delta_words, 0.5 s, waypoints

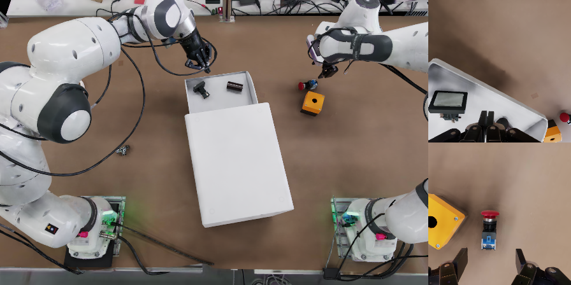R 421 932 634, -4 100 1, -26 -2 97, 64. L -41 842 579, 37 89 -25, 65 -6 76, 1. Camera 1056, -2 95 32, 100 2 0

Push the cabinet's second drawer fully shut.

R right 10 up 4 near 9 tipnear 1 tipright 2 close 1 L right 21 down 35 away 56 tipnear 17 ccw 7 tipright 18 close 1
